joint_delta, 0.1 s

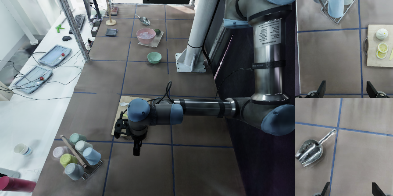R joints 91 -99 95 -87 132 -8, 427 -865 200, 0 -4 -100, 11 -99 4, 88. L joints -96 -80 -101 -88 -133 8, 418 878 262, 4 7 -100, -7 -100 -7, 88. Camera 366 1118 1010, 2 -57 -82, -100 -3 0

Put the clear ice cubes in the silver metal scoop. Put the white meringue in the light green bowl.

R485495514504500521500 L512497502490500484500
